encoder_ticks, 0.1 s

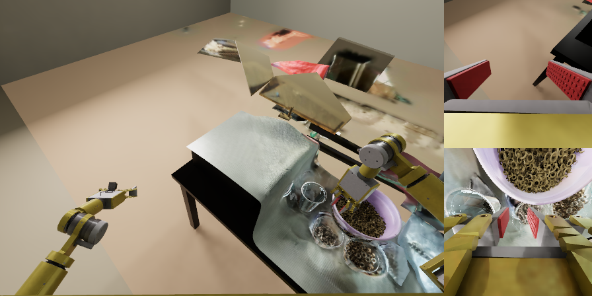R joints -69 66 -122 94 32 -100 -85, 454 -459 165, -1 1 -100, -89 -45 0, 32. L joints -79 -90 106 -100 20 45 -23, 564 422 127, 73 1 -68, 0 -100 -2, 83. Torso joints 322. Base. Camera 60 0 927, 68 0 -73, 0 -100 0
1262,2802,662,3122,2412,911,1076,32,1145,1028,3253,914,2271,2560,1792,83,322,0,0,2048

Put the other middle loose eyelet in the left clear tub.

1280,2799,676,3041,2417,957,1001,34,1145,1028,3253,914,2271,2560,1792,83,322,0,0,2048
